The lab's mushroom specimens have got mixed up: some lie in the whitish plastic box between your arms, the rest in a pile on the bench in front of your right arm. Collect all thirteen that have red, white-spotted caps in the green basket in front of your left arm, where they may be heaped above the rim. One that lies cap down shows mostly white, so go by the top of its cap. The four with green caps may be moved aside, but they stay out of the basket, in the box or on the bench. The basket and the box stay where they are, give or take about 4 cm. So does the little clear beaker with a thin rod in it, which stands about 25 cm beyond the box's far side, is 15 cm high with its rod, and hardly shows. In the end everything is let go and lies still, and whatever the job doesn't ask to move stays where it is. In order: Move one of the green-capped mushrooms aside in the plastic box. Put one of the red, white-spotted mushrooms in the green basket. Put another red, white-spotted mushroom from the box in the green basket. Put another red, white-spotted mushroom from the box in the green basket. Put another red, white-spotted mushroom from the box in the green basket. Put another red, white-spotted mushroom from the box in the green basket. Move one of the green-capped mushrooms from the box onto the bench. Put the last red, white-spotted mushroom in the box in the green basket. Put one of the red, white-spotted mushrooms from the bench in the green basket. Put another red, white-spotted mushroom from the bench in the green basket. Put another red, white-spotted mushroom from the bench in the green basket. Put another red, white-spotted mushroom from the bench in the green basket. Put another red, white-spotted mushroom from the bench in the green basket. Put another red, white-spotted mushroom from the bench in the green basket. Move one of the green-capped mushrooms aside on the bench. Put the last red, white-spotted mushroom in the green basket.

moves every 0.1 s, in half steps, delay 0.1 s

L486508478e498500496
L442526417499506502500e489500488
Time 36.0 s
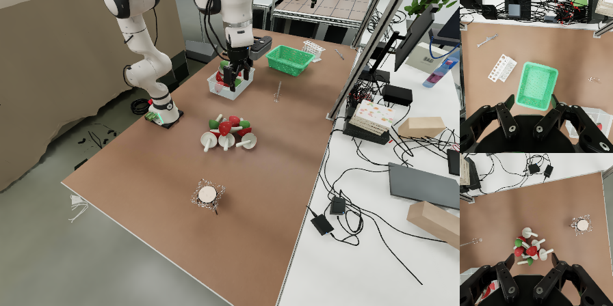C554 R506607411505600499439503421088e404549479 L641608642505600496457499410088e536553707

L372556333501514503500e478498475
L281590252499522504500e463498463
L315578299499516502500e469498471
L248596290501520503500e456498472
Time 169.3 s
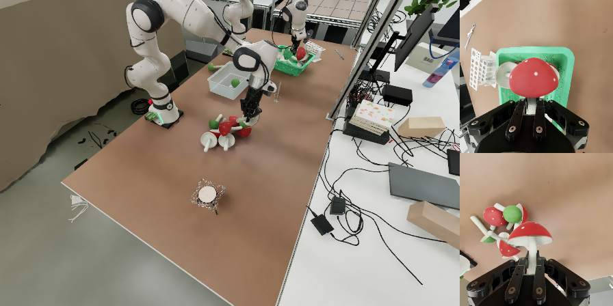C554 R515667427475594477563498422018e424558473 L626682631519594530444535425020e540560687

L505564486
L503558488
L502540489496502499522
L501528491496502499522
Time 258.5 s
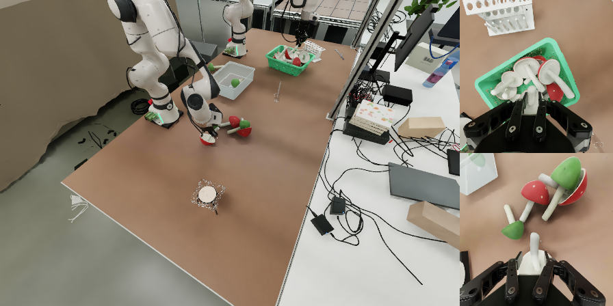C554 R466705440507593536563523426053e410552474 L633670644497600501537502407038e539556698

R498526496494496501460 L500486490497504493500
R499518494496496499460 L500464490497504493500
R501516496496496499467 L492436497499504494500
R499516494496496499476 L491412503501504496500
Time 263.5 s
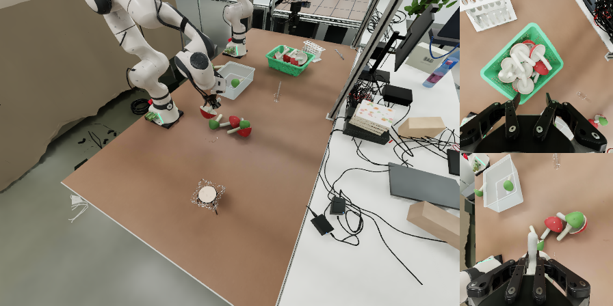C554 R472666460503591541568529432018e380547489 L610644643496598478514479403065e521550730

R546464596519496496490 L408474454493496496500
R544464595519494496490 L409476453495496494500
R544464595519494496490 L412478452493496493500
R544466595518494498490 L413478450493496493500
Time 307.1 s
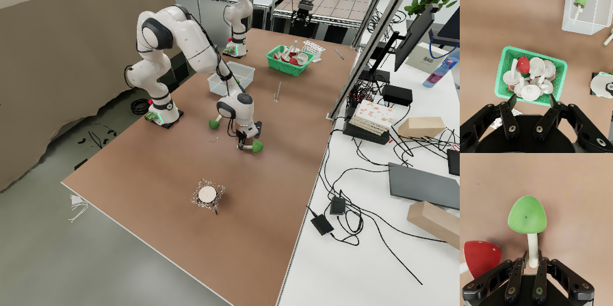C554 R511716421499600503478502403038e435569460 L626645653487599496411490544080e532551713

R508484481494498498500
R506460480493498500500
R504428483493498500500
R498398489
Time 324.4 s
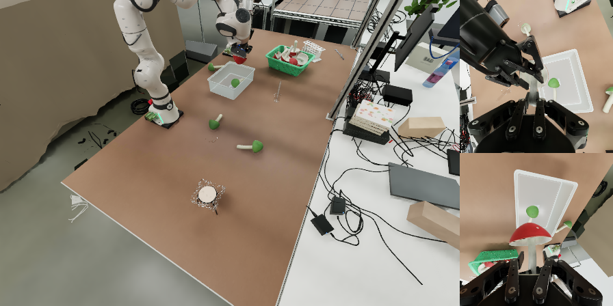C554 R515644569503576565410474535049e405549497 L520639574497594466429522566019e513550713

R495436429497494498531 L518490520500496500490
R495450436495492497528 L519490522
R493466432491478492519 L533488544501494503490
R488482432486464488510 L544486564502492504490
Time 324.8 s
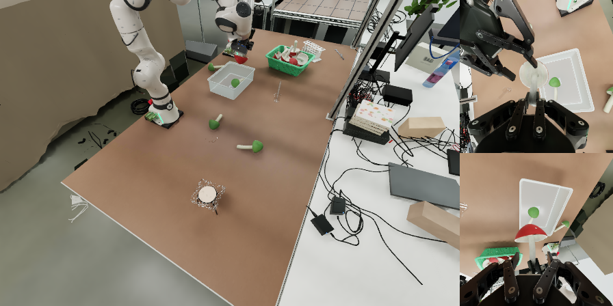C554 R514635561503576565409476532078e401548496 L523639575498594466427522565019e513550715

R490494423484454484500 L554486580503490507490
R493498418484450484500 L558484593503490507490
R495502415482448483500 L555484598504492508490
R498502414482448483500 L552484601505494511490
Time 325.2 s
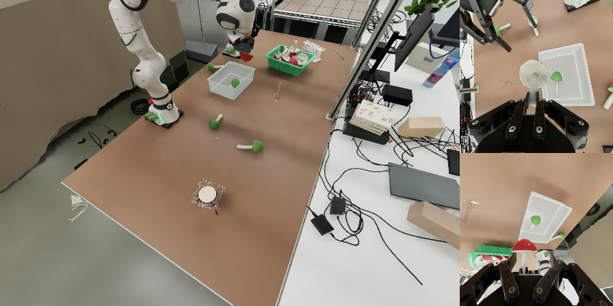C554 R512634549495581559402485512080e400548495 L533638584501594466422522559019e512550721

R501504413484446482500 L548484600505496511490
R501506413484446484500 L548486600505496511490
R501510409484446484500 L545488598502496511490
R501510406484446484500 L544488595502496511490
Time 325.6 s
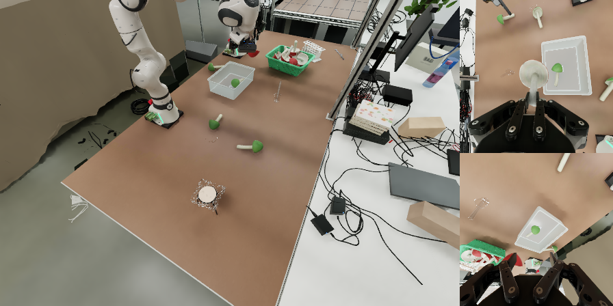C554 R510633537489586550401495487080e401548494 L543636595501595468418520554019e510550730

R503512403484446484500 L542490594502498511490
R503512400484446484500 L542490594504498512490
R503512400484446484500 L541490593504498512490
R501514402484448484500 L542490591501498513490
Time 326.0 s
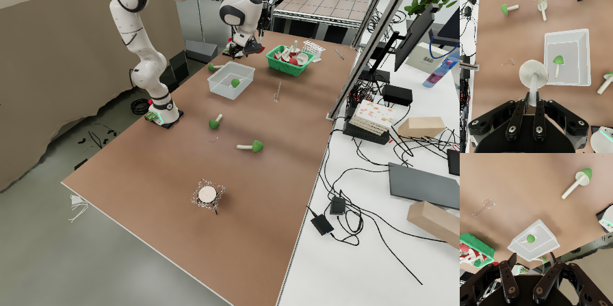C554 R509634523486590541407502463080e402548492 L553635607501595469415517549019e508552737

R503514410482448483500 L540490590501498513490
R500512418482446483500 L540492590502498511490
R500510422481446485500 L540494590502498511490
R500508422482446483500 L541494589502498511490
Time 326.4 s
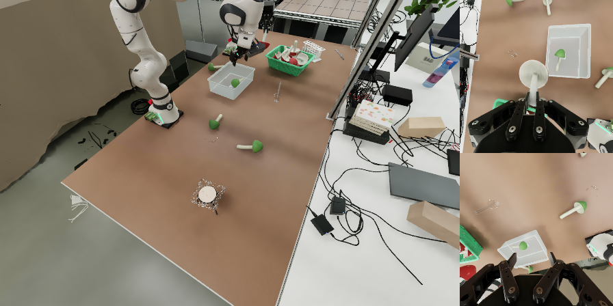C554 R509636511485594530420506440080e402548492 L562634618499595470411514544019e506553742

R496508420482446483500 L544494588502498511490
R497508416481446482500 L544496588502498508490
R495510415482446480500 L544496588502498508490
R495514415480446479500 L543498587502500508490
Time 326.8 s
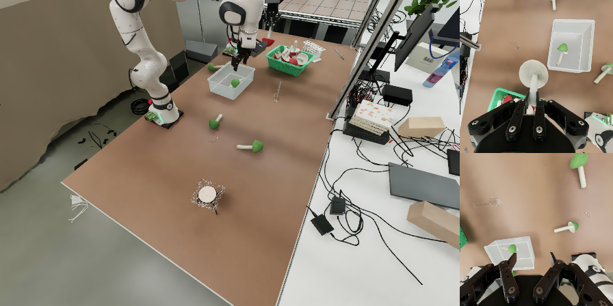C554 R509637500485597520439507421080e400548491 L572634629499596471408511539019e504555746

R495516412481446478500 L541498586503500509490
R495518412480446477500 L542498584503500509490
R493518411481446478500 L542498584500498510490
R493518411481446478500 L543498582500498510490
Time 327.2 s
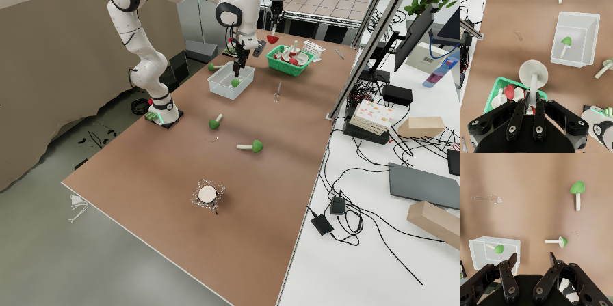C554 R508639488491599510461506408080e397547492 L581634640498596472406508534019e502556748

R493516421482452480500 L543498582500500510490
R494514431484458482500 L544498581500500510490
R497510454487470487500 L544496578502500511490
R499506473490482490500 L543494572502500511490
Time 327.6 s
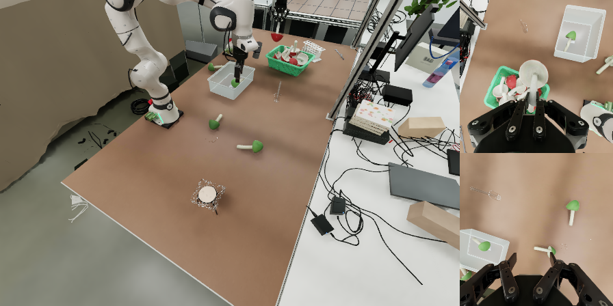C554 R507640479497600504480503402080e393547492 L590636652498596472404506528019e501556749

R502504482493488493500 L529492554502502508490
R505502486493492493500 L526492544502504508490
R506504487493492493500 L522496539502506508490
R506504487493494496500 L521496536502506508490
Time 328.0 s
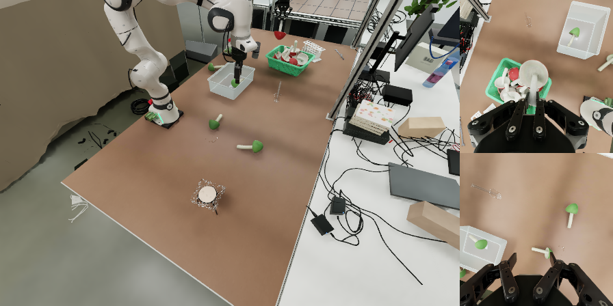C554 R507640478498600502483502401080e392547492 L596635659498596472403505524019e501556749

R504502491495496497500 L519496532502506508490
R502502494 L514496526502506508490
R501500498 L509494523502508508490
L507494522502508508490
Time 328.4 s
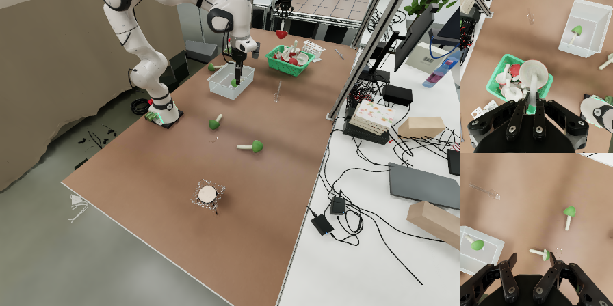C554 R507641476500600500485500401080e391547493 L599636663497596473403504522019e501556748

R499500504 L507494522502508508490
R502500504 L508494520500508507490
L508496520500508507490
L505496518500508507490
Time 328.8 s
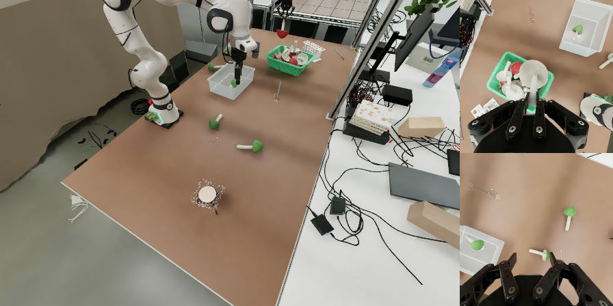C554 R507641477500600500486500401080e391547493 L601636665497596473402503521019e502555747

L500494514501508506490
L496494509501510506490
L493494507501510506490
L494494505500510507490
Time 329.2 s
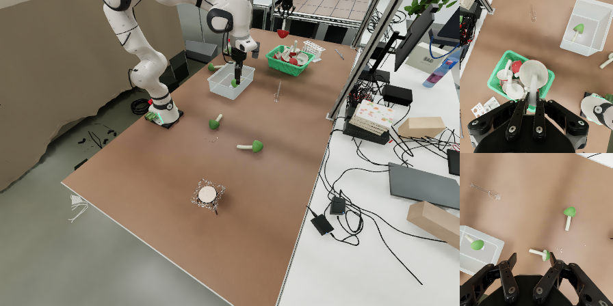C554 R507641477500600500485500401080e391547492 L602636666497596473402503521019e502555747

L494494505500510507490
L495494504499508504490
L497494498499506504490
L496496495
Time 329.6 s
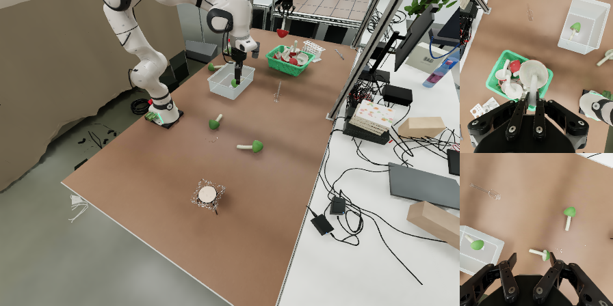C554 R507641477500600500485500401080e391547492 L602635668494596474403501524019e503555747

L496498492
L497500493
L496500495
L498500496
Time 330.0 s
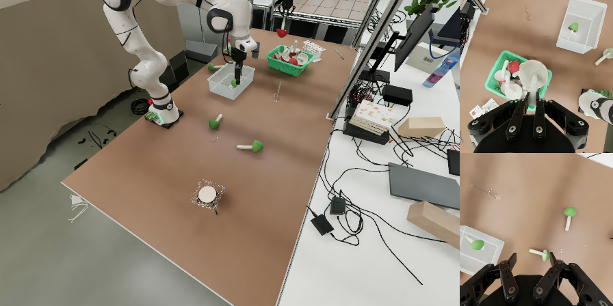C554 R507641477500600500485500401080e391547492 L601635667493596475403500526019e504555747

hold
hold
hold
hold
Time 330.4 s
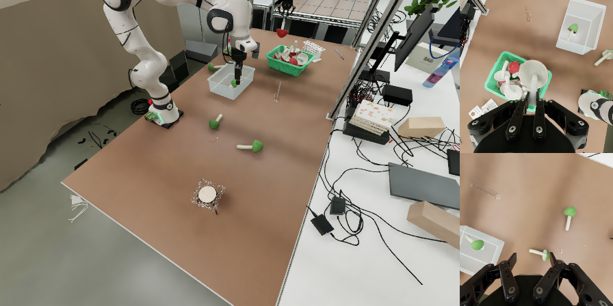C554 R507641477500600500485500401080e391547492 L601635667493596474403500525019e504555747

hold
L503510509497504501490
L509522518493508503490
L516540530487516505490
L519558540483520508490
L520570542478524507490
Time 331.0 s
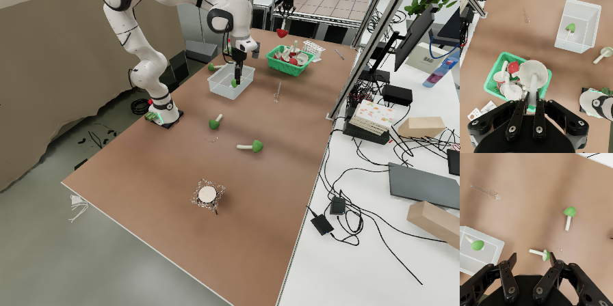C554 R507641477500600500485500401080e391547492 L603638671489595470405499532019e506555747

L520576542477526509490
L520580535474528506490
L522582532473528508490
L521588526481520504490
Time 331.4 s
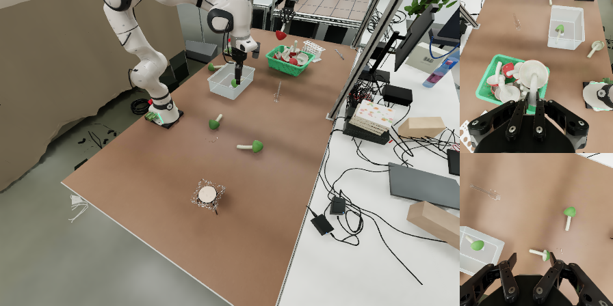C554 R507641477500600500485500401080e391547492 L606649678478589459411499545019e512554746

L520590523490512500490
L520592513498506499490
L514596505
L510598500
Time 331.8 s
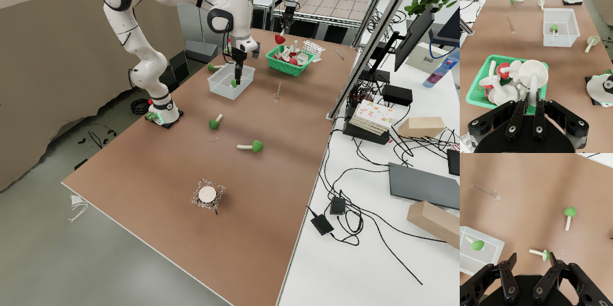C554 R507641477500600500485500401080e391547492 L608660682474586456413499550019e520553742

L506600499
L506588499
L504578501
L503568502
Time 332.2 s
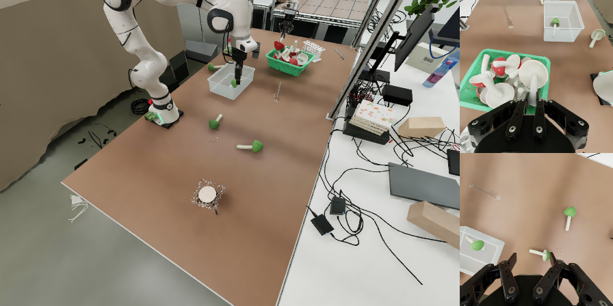C554 R507641477500600500485500401080e391547492 L608672681473586456414499550019e526551735

L503562502
L502548504502498494524
L502534504503498495524
L501524503502498497524
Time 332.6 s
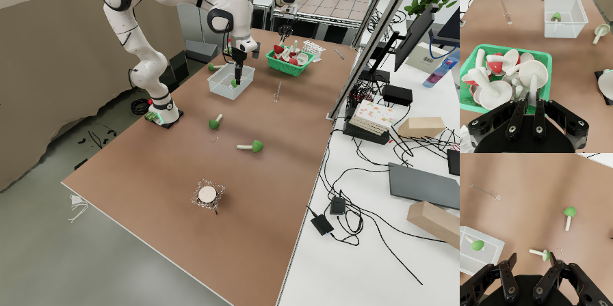C554 R507641477500600500485500401080e391547492 L608677681473586457414499550028e529551730

L499516502501498496514
L505494511501498496505
L511474520
L511438522
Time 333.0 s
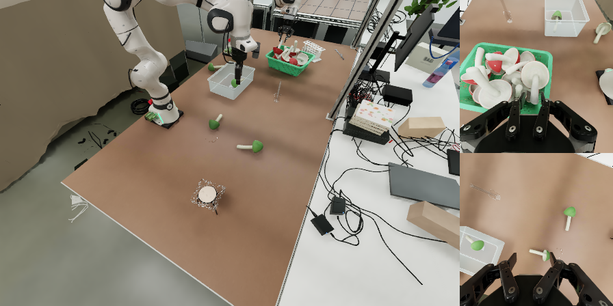C554 R507641477500600500485500401080e391547492 L609678681474586456414499550042e529551731

L513408523
L525390502503488507538
L538384483506478516538
L551398467510470524535
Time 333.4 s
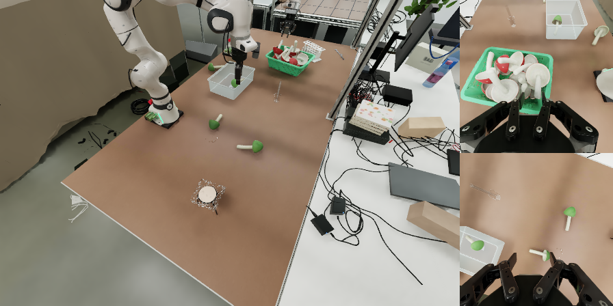C554 R507641477500600500485500401080e391547492 L614665682475585454412500547055e527551734

L561414457515468527526
L559438456515470527517
L554458459515474525507
L536480476514482519500
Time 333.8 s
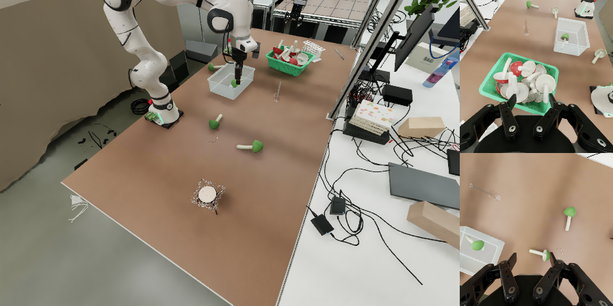C554 R507641477500600500485500401080e391547492 L622652676473583452407490535081e529551729

L520494489513488513500
L507500500510492510500
L499498502507494507500
L496496502504494508500
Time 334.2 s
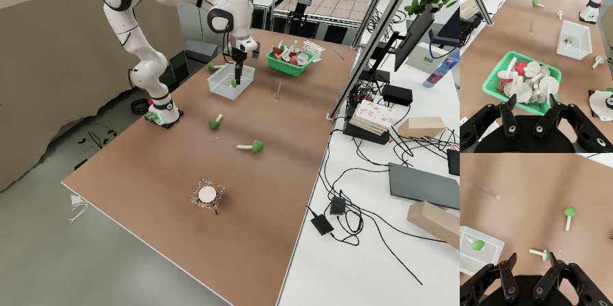C554 R507641477500600500485500401080e391547492 L625652674473584454406487532080e533551723

L494496501504494508500
L496496502504496505500
hold
hold
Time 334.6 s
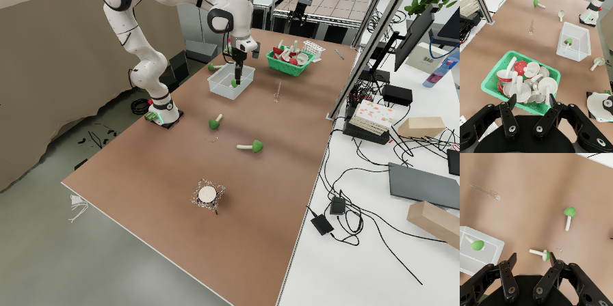C554 R507641477500600500485500401080e391547492 L625651674471584454406484529080e533551722

hold
hold
hold
hold
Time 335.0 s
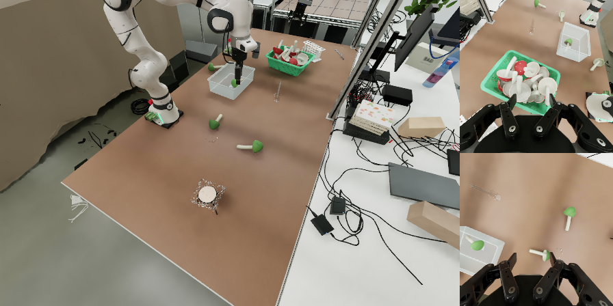C554 R507641477500600500485500401080e391547492 L625651674471584454406483529080e533551722

hold
hold
hold
hold
hold
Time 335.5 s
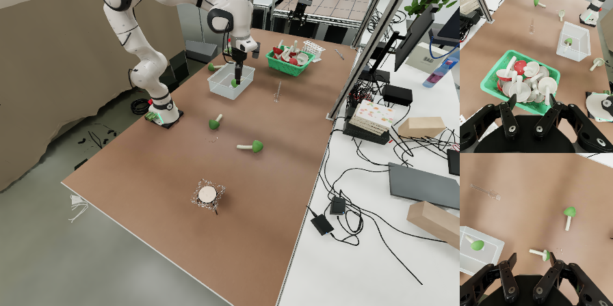C554 R507641477500600500485500401080e391547492 L624651675471584455406483529080e533551722

hold
hold
hold
hold
